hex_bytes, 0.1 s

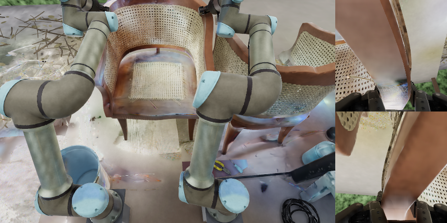R 191 548 1014, -25 64 73, -95 -2 -30, 44. L -343 538 1013, 19 66 73, -96 -4 29, 45. Camera 992, -1 83 56, 100 2 0

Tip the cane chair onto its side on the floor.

7FF7E881C82A80E818F207D981687082780180DEC6
